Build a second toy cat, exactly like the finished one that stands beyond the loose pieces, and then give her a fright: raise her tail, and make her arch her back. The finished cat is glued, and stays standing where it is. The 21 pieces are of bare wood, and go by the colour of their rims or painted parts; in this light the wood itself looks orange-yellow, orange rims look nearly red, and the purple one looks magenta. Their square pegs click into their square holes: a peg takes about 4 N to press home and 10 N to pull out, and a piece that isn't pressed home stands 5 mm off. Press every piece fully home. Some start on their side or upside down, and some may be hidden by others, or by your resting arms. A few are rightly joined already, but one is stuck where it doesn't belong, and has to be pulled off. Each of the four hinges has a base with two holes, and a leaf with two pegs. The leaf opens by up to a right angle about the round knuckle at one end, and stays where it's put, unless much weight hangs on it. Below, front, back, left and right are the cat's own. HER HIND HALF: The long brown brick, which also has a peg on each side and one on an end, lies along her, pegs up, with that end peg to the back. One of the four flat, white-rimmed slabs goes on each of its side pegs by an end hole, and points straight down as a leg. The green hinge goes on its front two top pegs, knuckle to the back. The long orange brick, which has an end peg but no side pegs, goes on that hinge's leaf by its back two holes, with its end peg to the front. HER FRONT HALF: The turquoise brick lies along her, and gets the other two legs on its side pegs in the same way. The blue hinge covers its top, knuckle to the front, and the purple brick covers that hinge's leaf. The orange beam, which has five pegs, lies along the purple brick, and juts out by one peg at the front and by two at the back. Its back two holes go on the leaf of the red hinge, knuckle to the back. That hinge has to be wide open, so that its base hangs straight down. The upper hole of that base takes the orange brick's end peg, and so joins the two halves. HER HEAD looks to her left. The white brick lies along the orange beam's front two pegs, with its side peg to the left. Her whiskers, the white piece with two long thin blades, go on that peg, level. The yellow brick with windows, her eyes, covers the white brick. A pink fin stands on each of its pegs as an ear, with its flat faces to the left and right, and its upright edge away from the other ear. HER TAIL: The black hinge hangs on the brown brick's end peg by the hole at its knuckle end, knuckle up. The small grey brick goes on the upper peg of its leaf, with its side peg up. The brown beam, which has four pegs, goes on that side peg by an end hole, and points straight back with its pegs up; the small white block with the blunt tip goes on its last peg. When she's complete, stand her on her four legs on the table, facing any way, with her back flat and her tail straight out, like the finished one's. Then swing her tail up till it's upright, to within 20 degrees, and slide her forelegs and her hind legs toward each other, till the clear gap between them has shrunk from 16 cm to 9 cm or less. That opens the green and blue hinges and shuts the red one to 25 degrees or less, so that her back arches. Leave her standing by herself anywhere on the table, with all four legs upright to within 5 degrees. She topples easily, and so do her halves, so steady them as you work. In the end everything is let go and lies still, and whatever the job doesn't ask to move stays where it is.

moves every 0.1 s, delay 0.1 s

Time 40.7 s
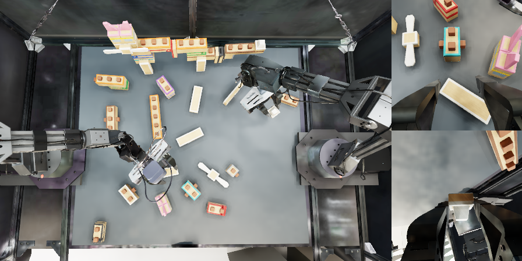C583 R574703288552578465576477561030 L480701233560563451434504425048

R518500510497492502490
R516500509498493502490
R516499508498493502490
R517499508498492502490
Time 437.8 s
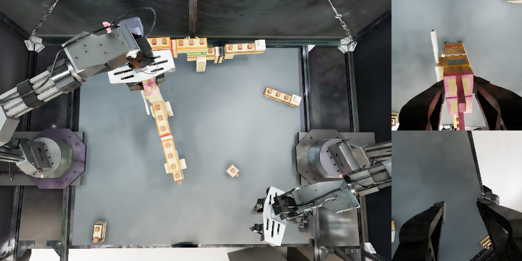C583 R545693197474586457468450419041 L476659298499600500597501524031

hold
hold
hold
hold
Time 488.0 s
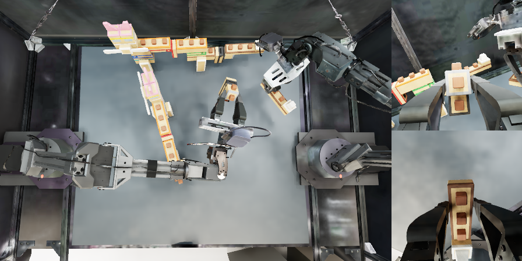C583 R565694306489598486583517554031 L532668292516490598596525487031

R487479500497509503490
R489482500498507502490
R488482500497506502490
R487481501497506502490
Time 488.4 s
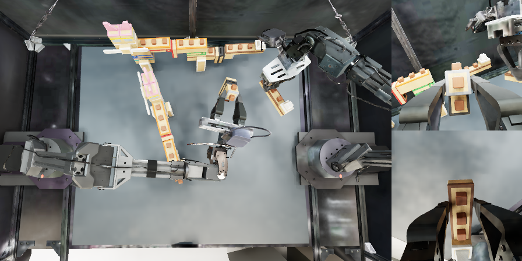C583 R563689305486597482588521544031 L532668292516490598596525487031

R485480500496507502490
R485482500496507502490
R485484499496506502490
R485484499495506502490
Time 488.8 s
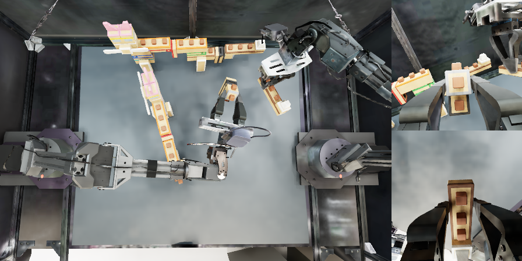C583 R559684304482596479591524534031 L532668292516490598596525487031

R485484499495506501490
R485484500495506501490
R484484500495505501490
R484484500495505501490
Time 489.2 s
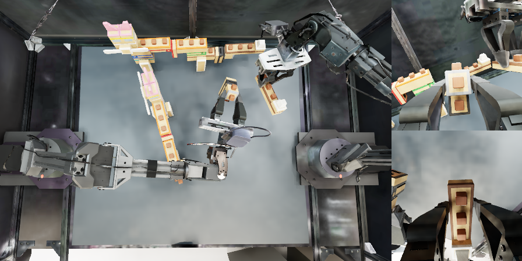C583 R556679303480595475593526524031 L532668292516490598596525487031

R488487500496503501490
R487488499496503501490
R486487500495504500490
R484484500495505500490
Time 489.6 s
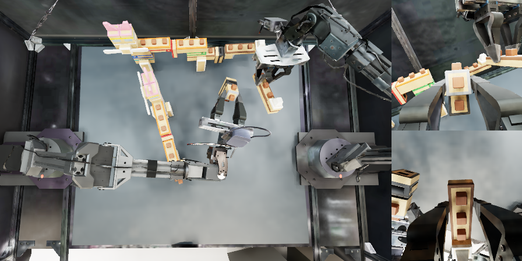C583 R552676303478593470595527516031 L532668292516490598596525487031

R484484499495505501490
R484484498494504501490
R488488499496503501490
R487487499496502500490
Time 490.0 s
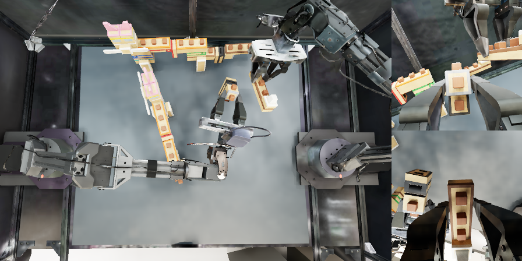C583 R549672302476591466596528507031 L532668292516490598596525487031

R486485499496503500490
R484485498494504500490
R484484498494504500490
R486486498495503500490
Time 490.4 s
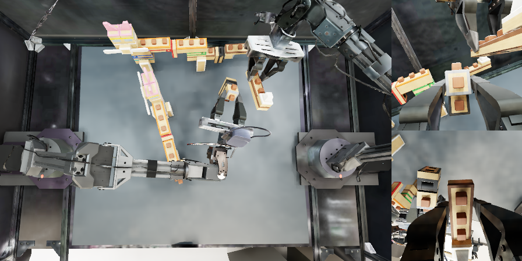C583 R545668302475589461596527500031 L532668292516490598596525487031

R485485498495503500490
R484486496494503499490
R483485496493504499490
R486487495494502500490
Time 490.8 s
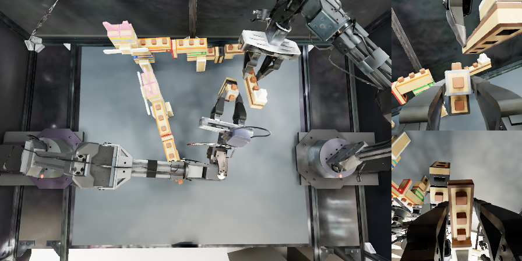C583 R541665301475587457597525493031 L532668292516490598596525487031

R489489496496501500490
R490492497497501500490
R490493496
R491493496498500500490
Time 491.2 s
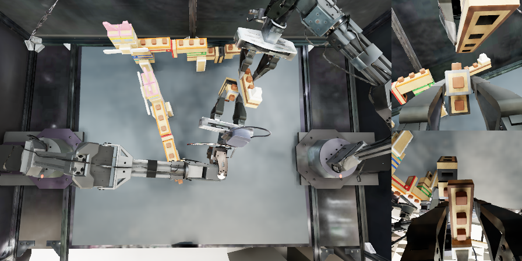C583 R538662300474584452597522487031 L532668292516490598596525487031

R492493496
R493493496498500501490
R493494496
R494494497499500501490
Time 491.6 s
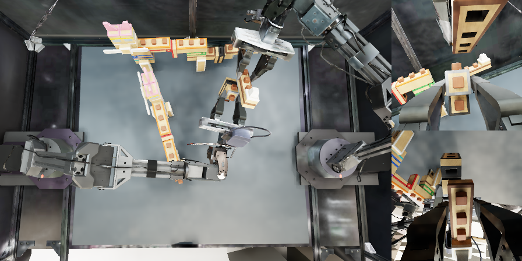C583 R536662299474583450597521485031 L532668292516490598596525487031

R494495497499500500490
R494495497
R493495496499499500490
R493495495
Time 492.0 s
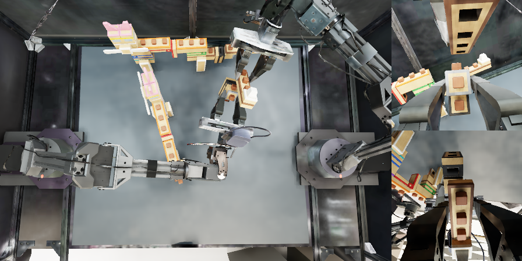C583 R536661298474582449597520484031 L532668292516490598596525487031

R493496495499500501490
R493496496499500501490
R494496496498500500490
R494497496
